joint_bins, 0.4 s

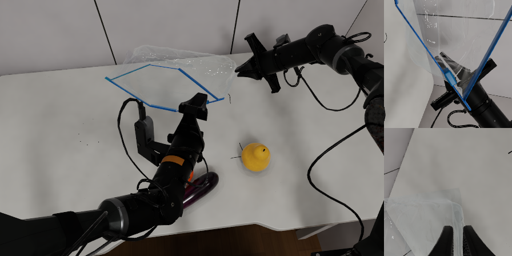R joints 1 119 -92 51 50 16, 501 -166 153, 37 62 -69, -55 -45 -70, 7. L joints -63 97 -47 -57 -44 -52, 320 -23 231, 87 -41 -27, 26 -8 96, 100. Camera 4 30 751, 49 -6 -87, -12 -99 0

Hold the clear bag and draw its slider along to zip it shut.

128 128 128 128 128 128 0 143 152 101 144 139 121 253
